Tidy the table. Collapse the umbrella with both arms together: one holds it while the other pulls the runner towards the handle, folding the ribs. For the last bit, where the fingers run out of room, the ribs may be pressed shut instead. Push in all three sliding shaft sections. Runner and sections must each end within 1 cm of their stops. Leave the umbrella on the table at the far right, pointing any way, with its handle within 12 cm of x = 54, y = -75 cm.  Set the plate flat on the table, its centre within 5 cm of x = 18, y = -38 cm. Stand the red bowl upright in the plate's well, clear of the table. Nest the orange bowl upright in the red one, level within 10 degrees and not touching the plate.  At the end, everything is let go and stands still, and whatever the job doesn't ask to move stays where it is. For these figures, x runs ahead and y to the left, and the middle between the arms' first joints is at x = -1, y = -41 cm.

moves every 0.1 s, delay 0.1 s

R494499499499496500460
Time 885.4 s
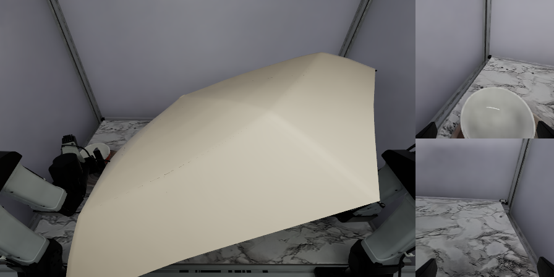C540 R604632389512509599599490489095 L388633385465514593593495536095

R487498497497493500460
R476496493495486500474
R467492489494481499500
R459495484492477499500
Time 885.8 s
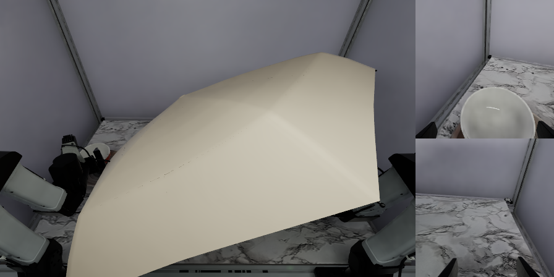C540 R602631388506511599599490495055 L388633385465514593593495536095

R454502480490474498500
R454510476488473497500
R454514472487473497500
R454514468487473497500
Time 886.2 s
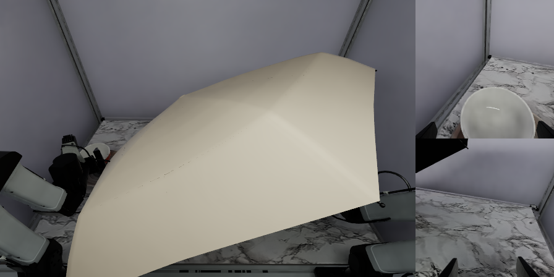C540 R590627383483514598598491518055 L388633385465514593593495536095

R454513465487472497500
R456514462488473497500
R458515461488473497500
R469515470490479497500
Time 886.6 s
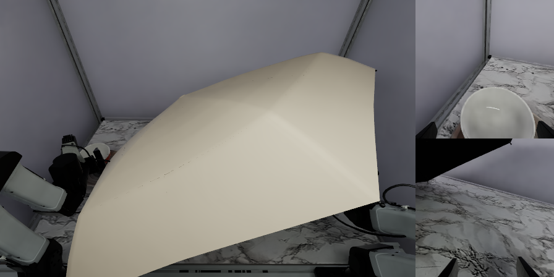C540 R578626374460521589590492542055 L388633385465514593593495536095

R471514469490479497500
R470511467491479497500
R474506472494482498500
R474500470496481498500
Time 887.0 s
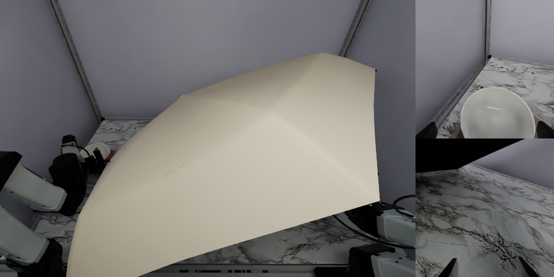C540 R570630365445529578581496559055 L388633385465514593593495536095

R477501472496482498500
R477501472495482498500
R481498479497486499500
R484495483498488499500
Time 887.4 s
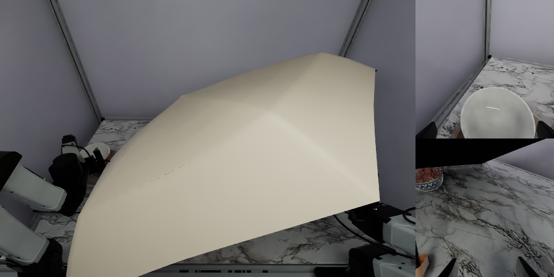C540 R564631357434533567571499571055 L388633385465514593593495536095

R486492486500490500500
R487490486500490500500
R488490488501491500500
R490489489501492500500
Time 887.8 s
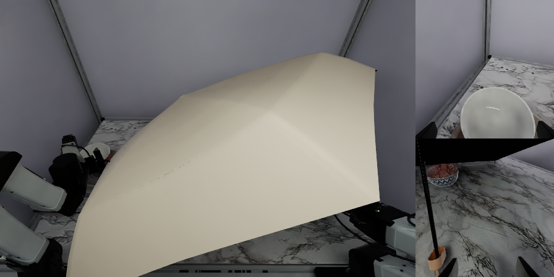C540 R561632352428535560565501576055 L388633385465514593593495536095

R490489491502492499500
R490489491502492500500
R490489492502492500500
R492489493502493500500
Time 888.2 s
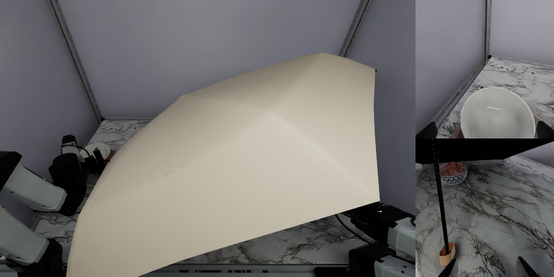C540 R559632349425536556561502580055 L388633385465514593593495536095

R493488495503495500500
R495487498503496500500
R495488499503497500500
R496489500503497500500
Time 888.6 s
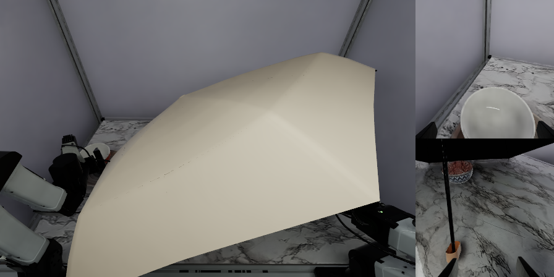C540 R558632348424537553558503581055 L388633385465514593593495536095

R497489501503497500500
R497490501503498500500
R498494500
hold
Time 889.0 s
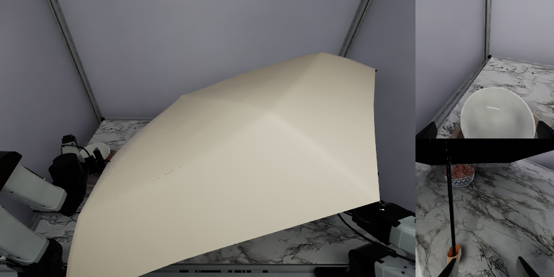C540 R557629348423535553557501582055 L388633385465514593593495536095

hold
hold
hold
hold
